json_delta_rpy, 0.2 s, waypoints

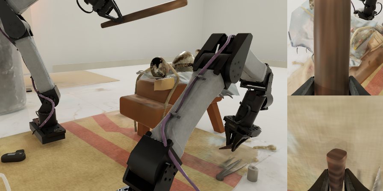R 437 -210 32, -16 23 -96, -5 -97 -23, 15. L 248 161 444, 62 -45 -64, -64 -77 -8, 33. Camera -232 -592 388, 60 76 -25, 79 -62 0

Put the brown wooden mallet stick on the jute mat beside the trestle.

{"right": {"position": {"x": 31.3, "y": 13.3, "z": 3.4}, "rotation": {"roll": 1.9, "pitch": -7.9, "yaw": 0.7}, "grip": 0.00}, "left": {"grip": 0.00}}
